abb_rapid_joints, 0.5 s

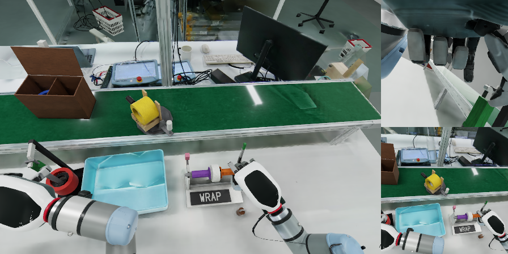R joints 7 -97 115 -136 -35 -164, 421 -181 121, 52 50 -69, 76 9 64, 23, tips 28 93 188, 29 132 192, 32 113 125, 3 132 142, -23 143 118. L joints -3 -118 -109 182 67 -70, 335 467 268, 78 38 -50, -41 91 4, 44, tips -21 88 197, -25 145 202, -19 114 125, -3 124 104, 16 127 84. Camera 154 25 818, 56 -4 -83, 1 -100 6
T_ROB_R: MoveAbsJ [7.0,-96.8,114.7,-136.1,-34.7,-164.5], vmax, fine, tool0;
T_ROB_R: g_MoveTo 23.4;
T_ROB_R: Set_thumb [27.6,92.9,188.4];
T_ROB_R: Set_index [29.4,132.4,191.6];
T_ROB_R: Set_middle [32.4,113.4,124.6];
T_ROB_R: Set_ring [2.7,131.5,142.4];
T_ROB_R: Set_little [-22.7,143.1,118.5];
T_ROB_L: MoveAbsJ [-3.2,-118.4,-108.7,182.2,66.9,-69.7], vmax, fine, tool0;
T_ROB_L: g_MoveTo 43.6;
T_ROB_L: Set_thumb [-21.3,88.2,196.6];
T_ROB_L: Set_index [-24.5,145.4,201.9];
T_ROB_L: Set_middle [-18.6,114.2,124.5];
T_ROB_L: Set_ring [-2.7,123.7,104.2];
T_ROB_L: Set_little [16.3,127.3,83.8];

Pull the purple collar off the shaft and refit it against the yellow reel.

T_ROB_R: MoveAbsJ [7.5,-99.4,121.5,-140.7,-34.9,-163.7], vmax, fine, tool0;
T_ROB_R: g_MoveTo 0.0;
T_ROB_R: Set_middle [32.4,113.4,124.7];
T_ROB_L: g_MoveTo 47.7;
T_ROB_L: Set_thumb [-21.3,88.4,196.6];
T_ROB_L: Set_index [-24.2,144.6,201.4];
